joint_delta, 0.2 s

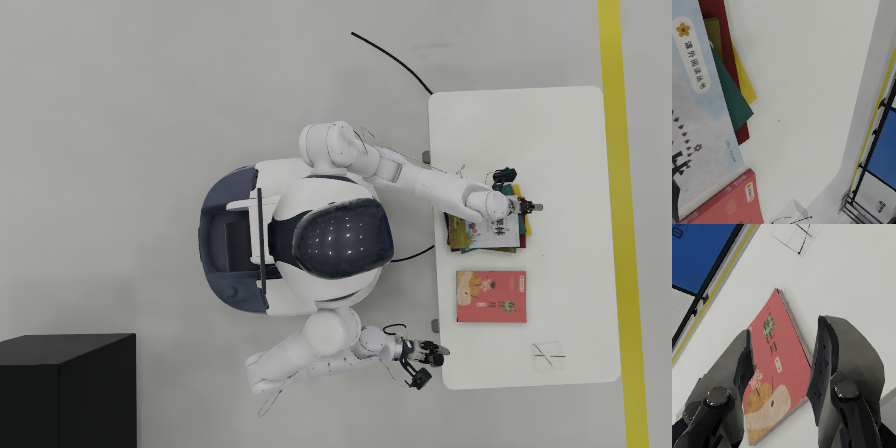R joints -152 -59 108 -141 -4 19 -17, 335 -364 161, 96 -20 -21, -29 -60 -75, 31. L joints 61 -99 -69 -76 -35 57 40, 611 77 114, 70 -1 -71, 71 -1 70, 126. Camera 2 -28 2010, 1 4 -100, 100 -3 1

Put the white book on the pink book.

R500500500500500500500499 L492533539505435473530499
